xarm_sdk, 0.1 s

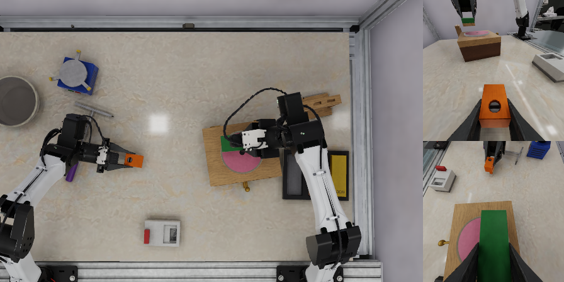R 403 -193 146, -8 68 -73, 99 10 -1, 44. L 354 137 49, -17 -95 -27, -98 18 0, 36. Camera 355 -94 1230, 5 -1 -100, 0 -100 1
right.set_servo_cartesian([403.3, -193.0, 146.2, -179.2, -42.8, 95.2])
right.set_gripper_position(389)
left.set_servo_cartesian([354.0, 137.4, 48.7, -179.0, -74.4, -101.1])
left.set_gripper_position(320)

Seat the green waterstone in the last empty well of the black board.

right.set_servo_cartesian([387.7, -220.1, 169.6, -174.9, -37.4, 79.4])
right.set_gripper_position(0)
left.set_servo_cartesian([354.8, 138.4, 40.9, -180.1, -73.4, -100.1])
left.set_gripper_position(0)
